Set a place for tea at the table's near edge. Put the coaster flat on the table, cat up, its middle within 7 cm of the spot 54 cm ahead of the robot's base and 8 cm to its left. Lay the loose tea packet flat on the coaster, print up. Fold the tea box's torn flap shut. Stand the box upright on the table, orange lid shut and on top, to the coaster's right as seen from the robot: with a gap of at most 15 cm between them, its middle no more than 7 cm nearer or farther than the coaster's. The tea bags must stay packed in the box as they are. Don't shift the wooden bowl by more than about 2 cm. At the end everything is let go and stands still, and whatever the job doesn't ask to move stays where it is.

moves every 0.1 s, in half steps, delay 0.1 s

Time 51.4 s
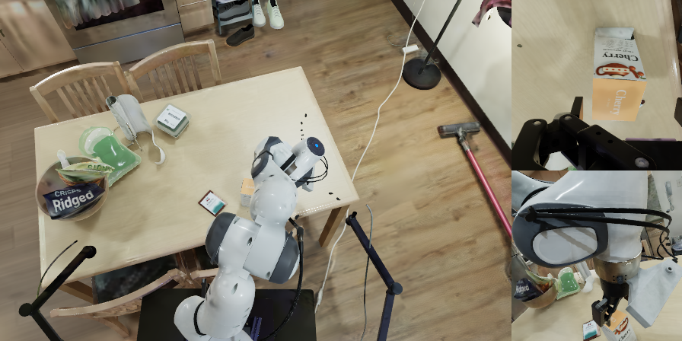C563 R509848414461592506486501401088e496724317

R508512497497504497500
R509512502
R506508505
R503506508
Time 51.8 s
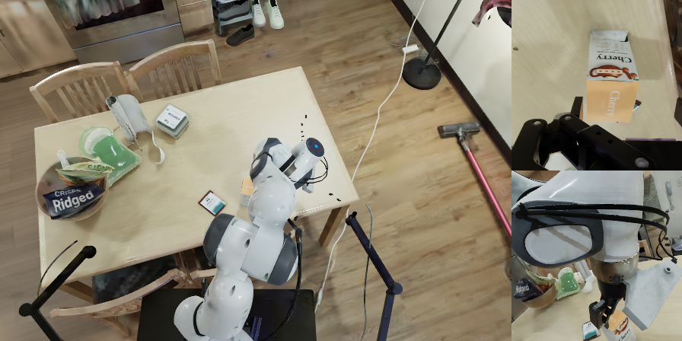C563 R509848413462592506485500401088e495723316

R501506508
R501506511
R502504510
R503504508
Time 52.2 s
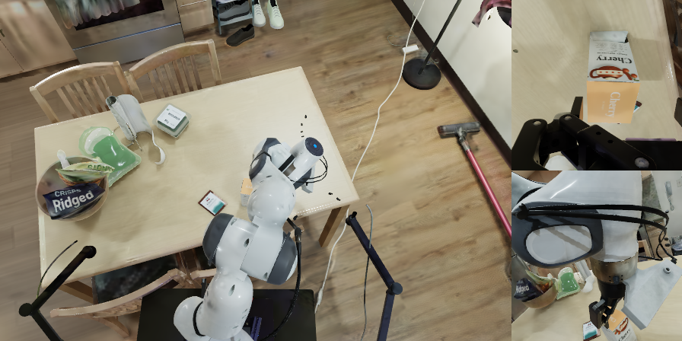C563 R509849413462592506484500401088e495723316

R503502505
R503500505
R502500504
hold
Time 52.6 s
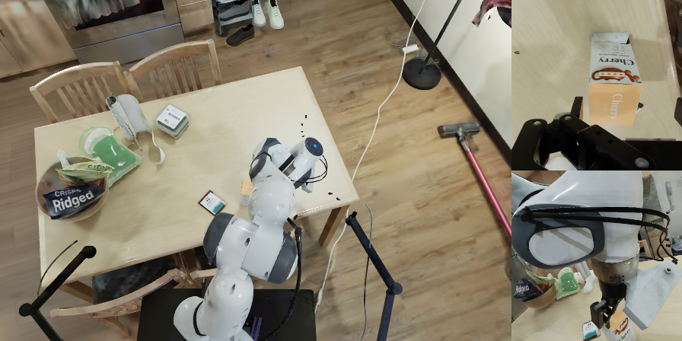C563 R510849414463593506484500401088e495724317

hold
hold
hold
hold
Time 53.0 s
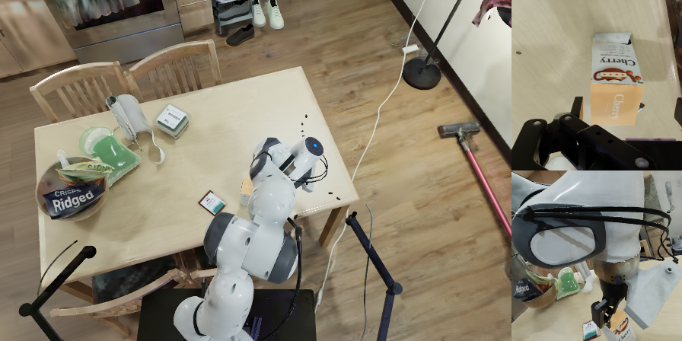C563 R510849414463593506484500401088e496724317

hold
hold
hold
hold
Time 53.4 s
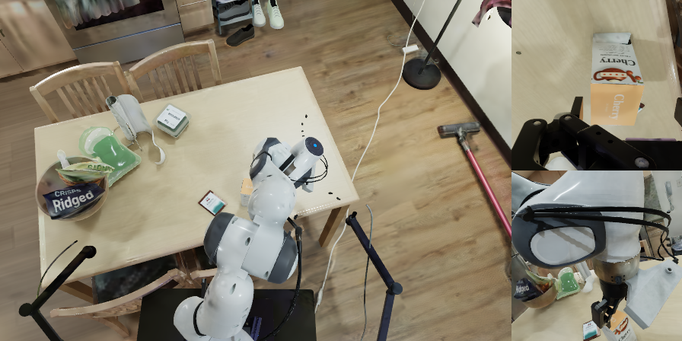C563 R510849414463593506484500401088e496724317

hold
hold
hold
hold
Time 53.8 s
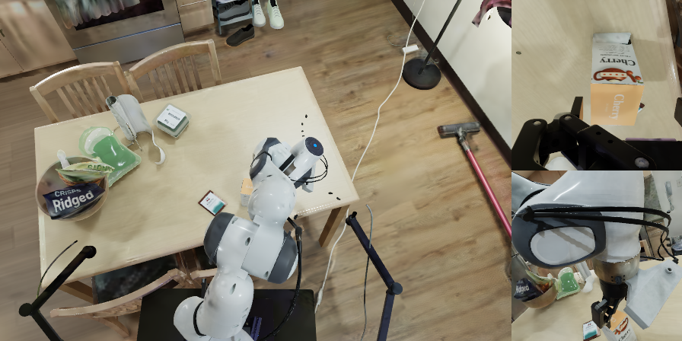C563 R510849414463593506484500401088e496724317

hold
hold
hold
hold
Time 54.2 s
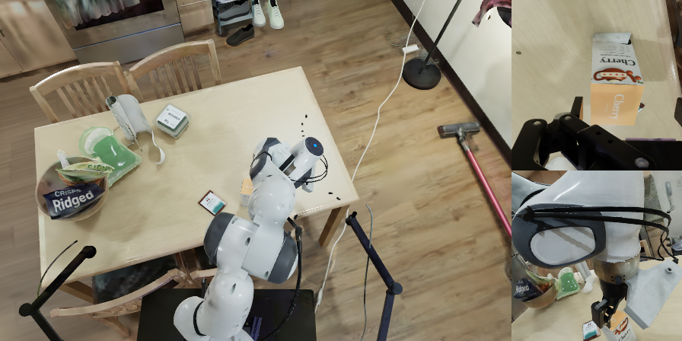C563 R510849414463593506484500401088e496724317

done
